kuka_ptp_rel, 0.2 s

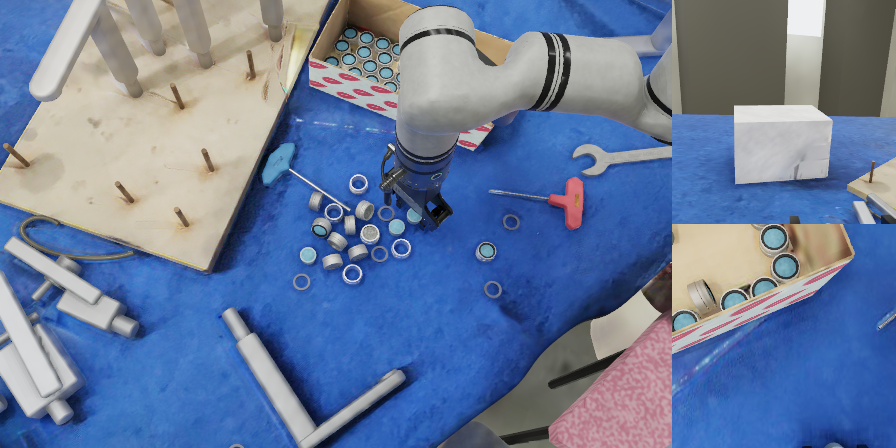R joints 59 76 -117 -79 -106 -102 317, 357 -248 23, -1 -9 -100, -100 5 0, 34. L joints -2 -111 39 120 109 78 -150, 425 333 203, 93 -25 -27, -25 -97 4, 63. Camera 216 35 742, 26 -26 -93, -71 -70 0

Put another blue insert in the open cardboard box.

R: PTP_REL {A1 -0.24, A2 0.23, A3 -0.17, A4 0.07, A5 -0.26, A6 0.32, A7 -0.10}
R: GRIP(29.7)
